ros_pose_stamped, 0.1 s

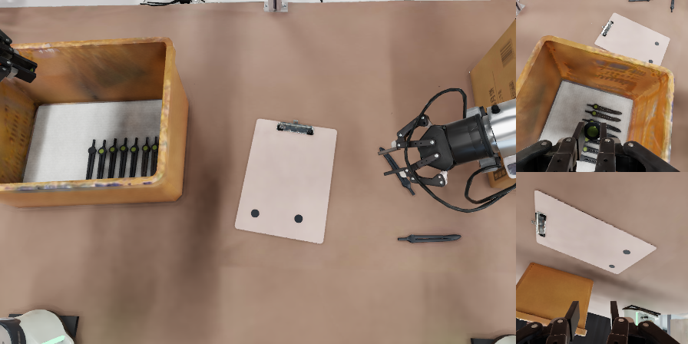R 383 -232 210, -8 79 -61, -94 -27 -23, 38. L 480 422 369, 4 -50 -87, -95 -30 13, 20. Camera 134 -24 853, 33 7 -94, 4 -100 -6
right_pose: {position: {x: 0.3826, y: -0.2322, z: 0.2102}, orientation: {x: -0.746, y: 0.501, z: 0.280, w: 0.339}}
right_gripper: {position: 0.0378}
left_pose: {position: {x: 0.4796, y: 0.4218, z: 0.3695}, orientation: {x: 0.789, y: -0.558, z: 0.163, w: 0.199}}
left_gripper: {position: 0.0202}

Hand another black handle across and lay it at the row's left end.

right_pose: {position: {x: 0.3330, y: -0.2993, z: 0.1883}, orientation: {x: -0.760, y: 0.594, z: 0.178, w: 0.197}}
right_gripper: {position: 0.0379}
left_pose: {position: {x: 0.4787, y: 0.4923, z: 0.3122}, orientation: {x: 0.767, y: -0.628, z: 0.081, w: 0.100}}
left_gripper: {position: 0.0001}
